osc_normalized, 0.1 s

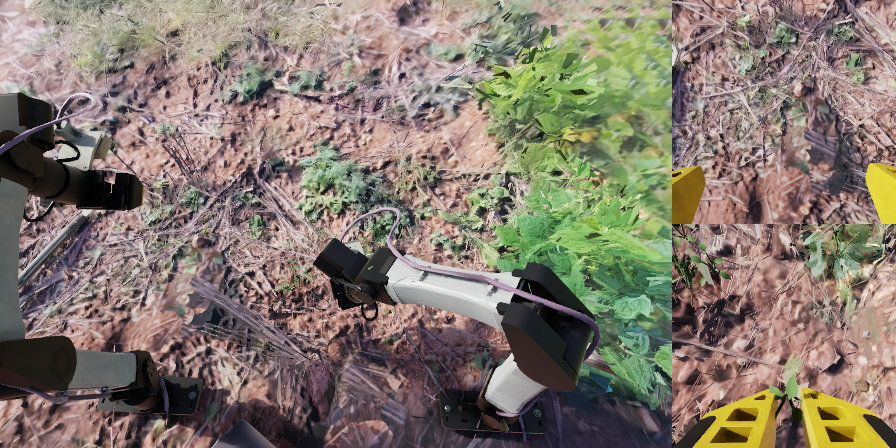R 220 -60 110, 36 13 -93, 32 -95 -1, 13. L 278 392 346, 47 1 -88, 2 -100 -1, 94. Camera -122 -43 880, 56 3 -83, 5 -100 0

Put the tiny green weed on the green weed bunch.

[0.007, 0.094, -0.002, 0.010, -0.009, 0.044, 1.00, 0.000, 0.000, 0.000, 0.000, 0.000, 0.000, -1.00]
